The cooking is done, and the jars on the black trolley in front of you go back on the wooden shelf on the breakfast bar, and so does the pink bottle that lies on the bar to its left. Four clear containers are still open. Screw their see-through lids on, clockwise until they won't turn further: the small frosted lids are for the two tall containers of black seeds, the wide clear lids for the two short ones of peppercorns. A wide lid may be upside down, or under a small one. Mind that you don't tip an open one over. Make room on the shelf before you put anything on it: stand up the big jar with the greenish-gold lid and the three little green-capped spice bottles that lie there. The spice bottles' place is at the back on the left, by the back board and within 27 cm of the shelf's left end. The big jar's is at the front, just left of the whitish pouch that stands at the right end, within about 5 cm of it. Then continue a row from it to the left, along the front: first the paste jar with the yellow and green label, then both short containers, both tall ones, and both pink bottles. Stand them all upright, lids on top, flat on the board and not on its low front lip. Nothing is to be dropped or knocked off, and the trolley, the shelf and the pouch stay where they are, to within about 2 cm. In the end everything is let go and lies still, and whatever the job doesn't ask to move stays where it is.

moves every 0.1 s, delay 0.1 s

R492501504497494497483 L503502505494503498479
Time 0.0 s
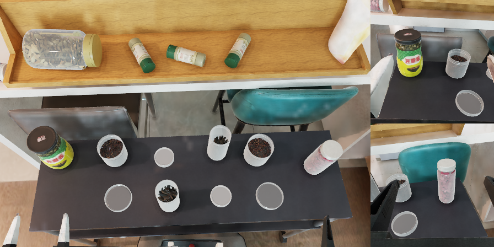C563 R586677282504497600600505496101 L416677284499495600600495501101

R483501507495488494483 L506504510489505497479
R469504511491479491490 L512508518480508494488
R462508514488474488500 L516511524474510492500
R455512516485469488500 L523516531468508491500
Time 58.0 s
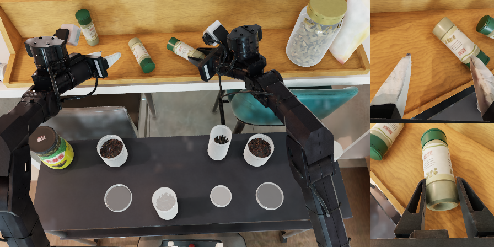C563 R500669387430540560567507574036 L448663382554539574582456463062

R482471464495519504490 L529487472475510474500
R480471455495522505490 L529487472472508475500
R481469448496520506490 L528488468469505478500
R485469448497519507490 L529488466468503481500
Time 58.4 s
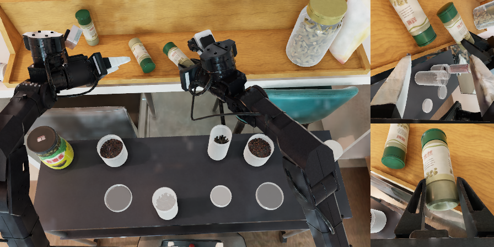C563 R494664374450545574586517548036 L459658371577539551554418481062

R488476450496515507490 L527488467469502485500
R486484451495511507490 L524487469472501488500
R489489462496507506490 L517490477479501492500
R491491471497504505490 L512492482485501495500
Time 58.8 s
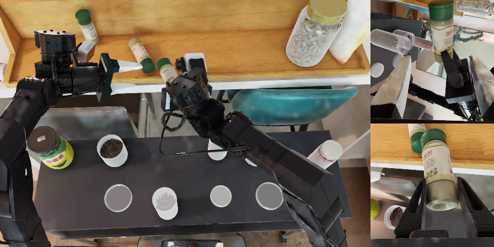C563 R488660356463548580592527527036 L469655358585541532536409520062

R498491486499502504490 L506496492492501497500
R502490497 L502498497
R503489501
R502489502
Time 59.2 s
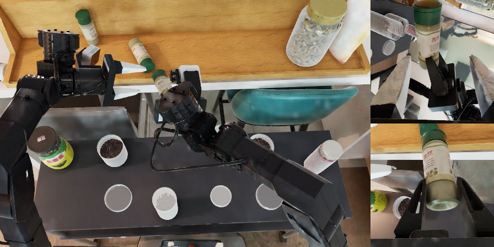C563 R486660350464550579593530524036 L471653355587541528533410529062

R502489502502501502490
R502489502502501502490
R502491502
R502494502
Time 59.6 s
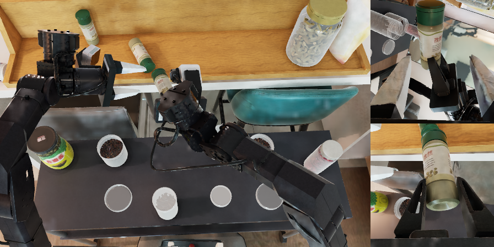C563 R486659350463549579592530524036 L471653354587541527533410529062

R501497502
hold
hold
hold
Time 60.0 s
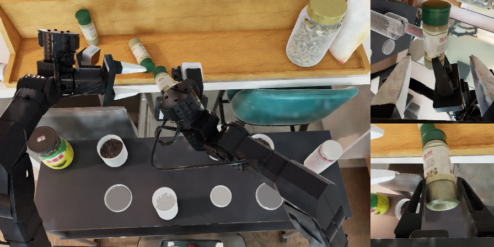C563 R486658350464548580592531524036 L471653354587541527533410529062

hold
L508504503501500501500
L515508505
L523513507
L526516508
L523515507
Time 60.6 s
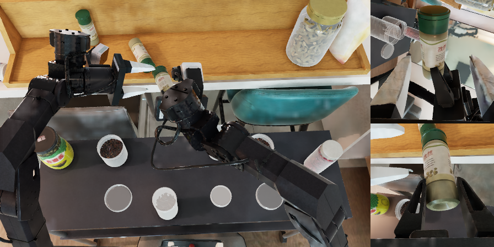C563 R486657350463548580592531524036 L477655357587540528533410527062

L518512506
L514510505
L513509504
L508506502500500500460
